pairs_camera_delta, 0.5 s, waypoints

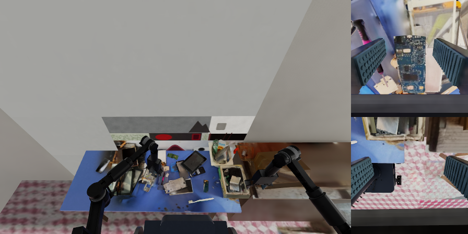R 479 430 991, 0 69 73, 100 -1 1, 84. L -163 435 1259, -9 71 70, -90 -35 24, 61. Camera 1278, -2 -69 -72

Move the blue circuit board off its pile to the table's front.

R: position x=+0 y=+0 z=+0 rotation rx=+0.0 ry=+0.1 rz=+0.0 | L: position x=+1 y=+3 z=+6 rotation rx=-0.9 ry=-2.3 rz=+1.0 grip=-1
